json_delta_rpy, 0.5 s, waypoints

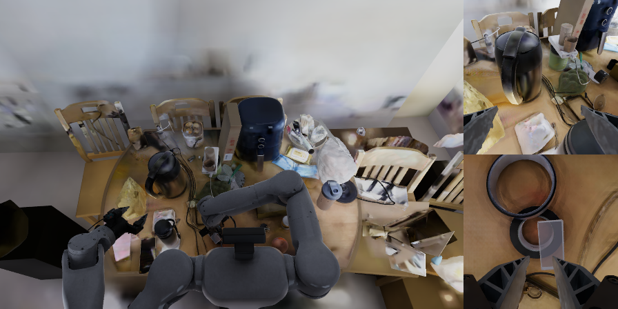R 248 117 69, -1 1 -100, -59 81 2, 22. L 249 403 305, 75 -32 -57, -37 -93 3, 83. Camera -148 17 1300, 55 2 -83, -1 -100 -2

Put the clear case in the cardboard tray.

{"right": {"position": {"x": -6.6, "y": 9.0, "z": -0.4}, "rotation": {"roll": -0.6, "pitch": -1.0, "yaw": 4.5}, "grip": 0.26}}
